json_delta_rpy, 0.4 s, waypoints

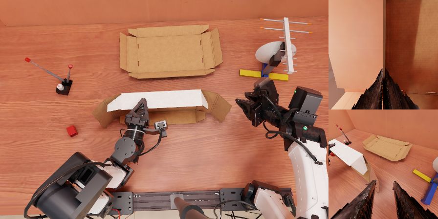R 303 -225 190, 67 53 -52, 58 -81 -9, 34. L 310 101 170, 97 -22 1, 1 0 -100, 3. Camera 38 30 885, 33 0 -95, -3 -100 -1

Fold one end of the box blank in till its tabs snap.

{"right": {"position": {"x": 11.8, "y": -26.0, "z": -23.4}, "rotation": {"roll": 5.2, "pitch": -9.3, "yaw": 12.8}, "grip": 0.50}, "left": {"position": {"x": -1.9, "y": 2.3, "z": -12.5}, "rotation": {"roll": 0.1, "pitch": 2.5, "yaw": 0.0}, "grip": 0.00}}
